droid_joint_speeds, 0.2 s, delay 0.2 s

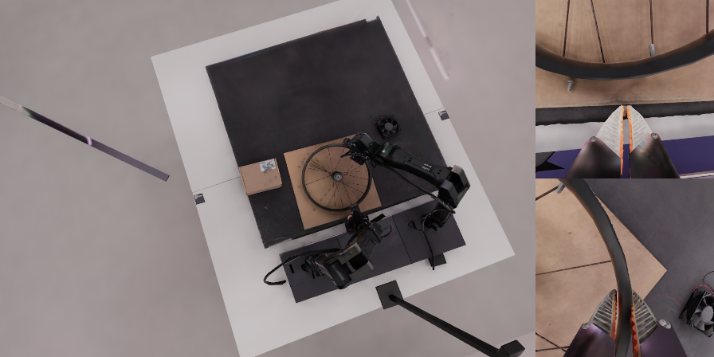R joints 36 116 86 -40 12 -12, 412 -66 105, 40 1 -92, 60 -75 26, 14. L joints -74 92 38 -26 -22 -70, 128 42 29, 39 -7 -92, -8 -100 5, 5. Camera 196 416 1303, 18 -6 -98, -33 -94 0

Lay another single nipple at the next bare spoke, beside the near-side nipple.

[0.00, 0.00, 0.00, 0.00, 0.00, 0.00, 0.90, 0.01, 0.00, -0.01, 0.04, -0.01, 0.00, 1.00]
